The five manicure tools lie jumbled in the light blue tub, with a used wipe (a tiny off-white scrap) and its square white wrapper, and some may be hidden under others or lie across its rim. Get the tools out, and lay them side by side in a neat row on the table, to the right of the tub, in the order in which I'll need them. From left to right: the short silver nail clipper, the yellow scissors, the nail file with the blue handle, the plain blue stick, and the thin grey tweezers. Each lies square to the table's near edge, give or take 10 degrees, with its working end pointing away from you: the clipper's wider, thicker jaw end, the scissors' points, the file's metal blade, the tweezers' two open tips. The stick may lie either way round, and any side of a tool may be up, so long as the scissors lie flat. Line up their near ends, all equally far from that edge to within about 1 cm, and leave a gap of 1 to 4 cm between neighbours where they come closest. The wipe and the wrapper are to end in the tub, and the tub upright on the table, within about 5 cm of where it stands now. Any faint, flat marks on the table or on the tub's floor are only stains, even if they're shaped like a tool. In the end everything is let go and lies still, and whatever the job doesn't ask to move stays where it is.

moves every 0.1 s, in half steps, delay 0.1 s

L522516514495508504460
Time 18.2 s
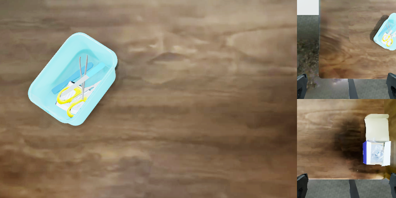C571 R564600285503590544600498498090 L409601287502589546600500495090

L543532526489516508460
L558546537486522511460
L558552541485522512468
L555550542486522513477
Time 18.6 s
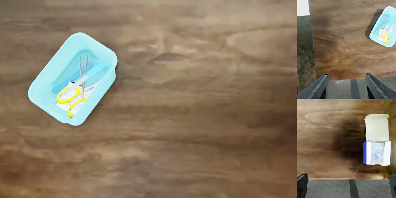C571 R564600285503590544600498498090 L417606291503591540599503484034

L553546541487520511493
L553546541487520511500
L555546542487522511500
L557542543490524511500
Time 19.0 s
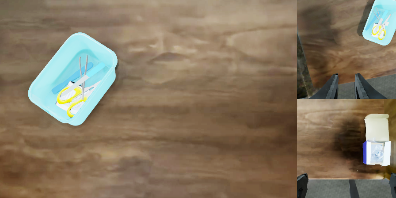C571 R564600285503590544600498498090 L427615297504595531595506470019

L558536544491524509500
L559532546493526510500
L559530546491528509500
L560534545491530509500
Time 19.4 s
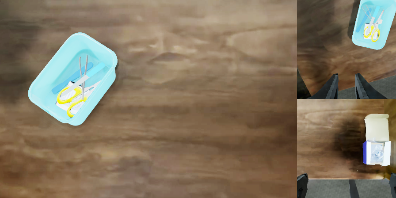C571 R564600285503590544600498498090 L437623303503597523590507458019

L561536543489532508500
L560536540487532507500
L561538538488532505500
L561542534486532506500
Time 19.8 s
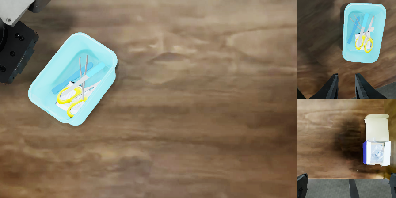C571 R564600285503590544600498498090 L447630311503598518583508445019

L556542527484530505500
L550544521485528503500
L539542511485524503500
L532538503486520502500
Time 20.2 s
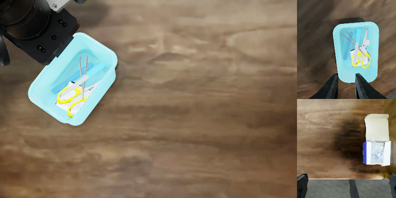C571 R564600285503590544600498498090 L455638317502599513575507434019

L527526500488516501500
L521524495489512499500
L515522492491510500500
L514522494492510498500
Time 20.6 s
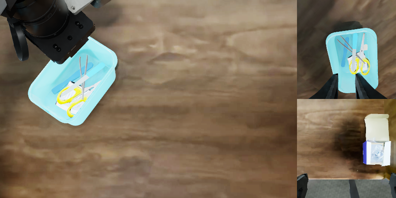C571 R564600285503590544600498498090 L458643319502600510571506429019

L514524494494508499500
L514528494492508498500
L514530491491508500500
L512534490491508500500
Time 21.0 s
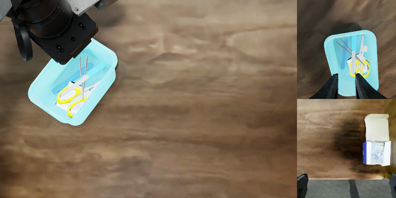C571 R564600285503590544600498498090 L459644319502600509569505428019

L510532489491506500500
L508524488491506500500
L508518488491504500500
L508516488491504500500
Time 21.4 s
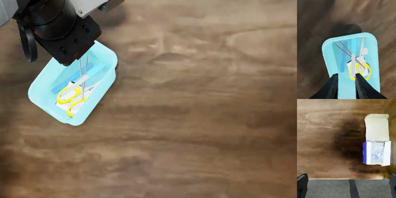C571 R564600285503590544600498498090 L459647320502600509568505427019

L509514487491504500500
L507514486491504500500
L506512488491504500500
L506512488491504500500
L506512488492504498500
L507510490494504499500
L508510488494504499500
L506510488491504500500
L506510488491504500500
L506510488491504500500
L507510490494504499500
L507508490494504499500
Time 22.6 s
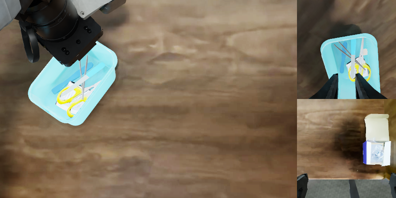C571 R564600285503590544600498498090 L460647320502600508568505427019

L507508490494504499500
L506508488494504499500
L513538484488504501500
L519568481480504503500
L517568480480504503500
L513580480482504504500
L508572484487502503500
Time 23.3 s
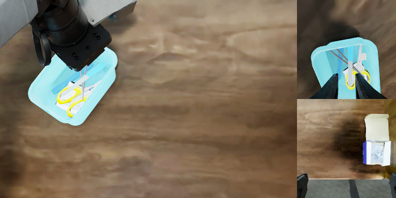C571 R564600285503590544600498498090 L461655319500600504567503426019

L506562488491500500500
L504560493493500501500
L501554494495500502500
L498548495
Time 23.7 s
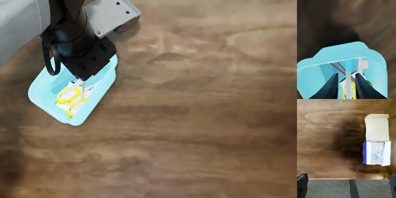C571 R564600285503590544600498498090 L461663319499600502567502426019

L497542494494500503500
L497538492494500503500
L496536491494500503500
L495534488494500503500
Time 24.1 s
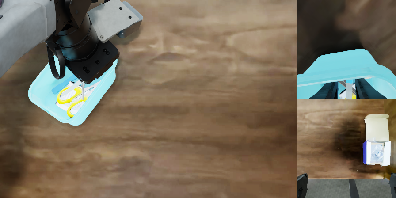C571 R564600285503590544600498498090 L462667320500600503567502426019

L497534489494500503500
L497524489492500503500
L496516487492500503500
L496512487492500503500
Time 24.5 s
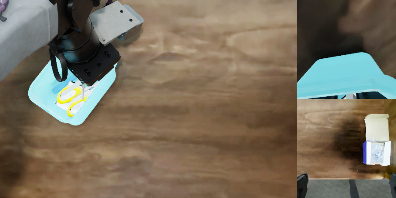C571 R564600285503590544600498498090 L462669320500600503567503426019

L496510487492500503500
L496510487492500503500
L496510487492500503500
L496510487492500503500
L496510487492500503500
L496510487494500503500
L497508489494500503500
L497504492
L497504492
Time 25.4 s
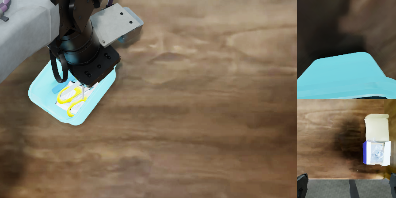C571 R564600285503590544600498498090 L461670319499600502567502426019

L497504492
L497504492
L497504492
L497504492
L497504492
L499502493
L499504493
L499502493
L498502495
L498502495
L498504495
L500504496
L500502496
L500502496
L500502496
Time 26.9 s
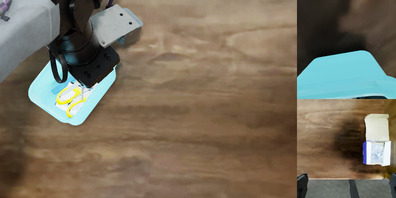C571 R564600285503590544600498498090 L461670319499600501567502426019

L500504496497500501495
L500504496497500501495
L500502496498500499493
L502496501501500498494
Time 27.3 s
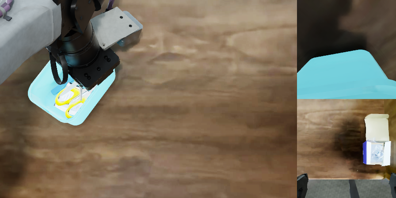C571 R564600285503590544600498498090 L461671318498600499567501426013

L503492504504500497495
L504492505504500497495
L504488509505500498495
L504482513508500497495
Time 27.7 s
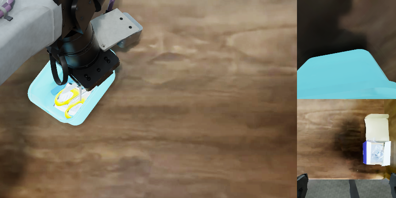C571 R564600285503590544600498498090 L461672318497600499567501426007

L504474513508500497506
L504466513508500497500
L504454513506500497500
L506442514506500497500
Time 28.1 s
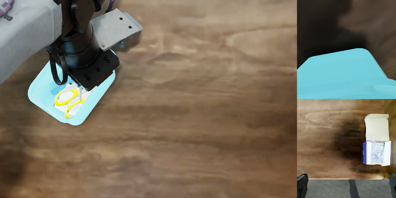C571 R564600285503590544600498498090 L461671317497600498567500426007

L504428513506500497500
L502418510506500497500
L502402505
L501388503505500498500
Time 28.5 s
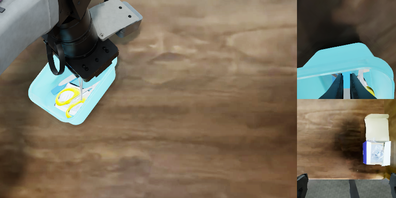C571 R564600285503590544600498498090 L461664319497600498567500426007

L500370500
L499360497
L496402491
L494448486
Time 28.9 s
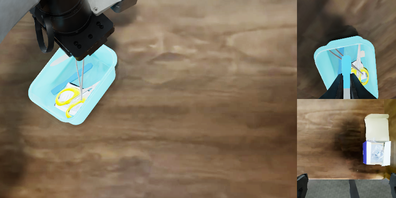C571 R564600285503590544600498498090 L462648321498600501567502426007

L492492480
L495500488
L498496495
L501486503506500497500
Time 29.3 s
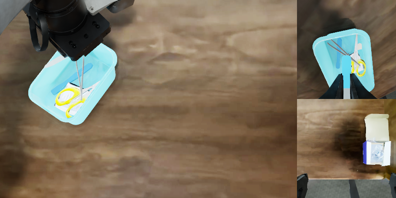C571 R564600285503590544600498498090 L461648318497600497567500426007

L504478509509500496500
L503478511509500496500
L503476511509500496500
L503476511509500496500
L503478511509500496500
L505476512509500496500
L503478511509500496500
L503478511509500496500
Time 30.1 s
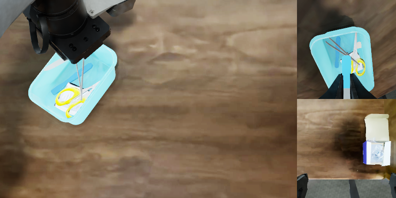C571 R564600285503590544600498498090 L461648318496600496567499426007

L504478509509500496500
L504478509509500496500
L504478509509500496500
L504478509509500496500
L504478509509500496500
L504480509509500496500
L504480509509500496500
L503480508509500496500
L502480505506500497500
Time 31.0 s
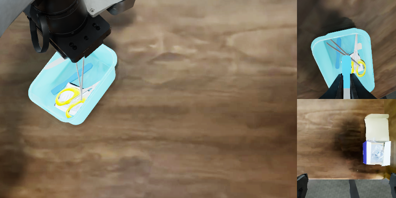C571 R564600285503590544600498498090 L461648318497600497567500426007

L502480505506500497500
L501482503506500497500
L501482503506500497500
L501482503506500497500
L501484503
L502486501
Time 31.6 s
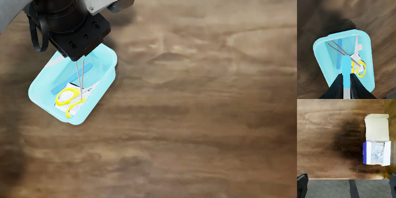C571 R564600285503590544600498498090 L461647319497600498567500426007

L502488501
L500492500
L500494500
L500494500
L500492500
L500492500
L500492500
L500492500
L500492500
L500494500
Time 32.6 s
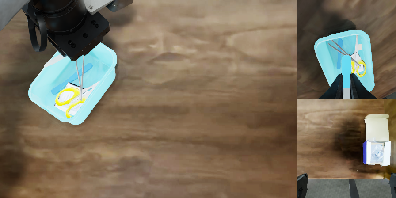C571 R564600285503590544600498498090 L461646319498600499567501426007

L500496500
hold
hold
hold
